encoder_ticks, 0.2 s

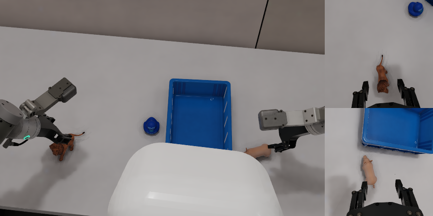R joints 43 41 -47 -75 -12 -1 66, 507 -171 132, 21 49 -85, 91 22 35, 54. L joints -1 63 11 -103 -31 52 -28, 441 360 135, 48 -19 -86, -56 -82 -13, 57. Camera -99 17 1132, 54 8 -84, 15 -99 0
2534,2512,1516,1190,1914,2031,2800,54,2033,2760,2175,880,1697,2637,1730,57

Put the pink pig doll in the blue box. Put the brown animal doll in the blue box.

2583,2503,1457,1218,1904,2013,2819,54,2018,2776,2195,899,1705,2649,1711,53
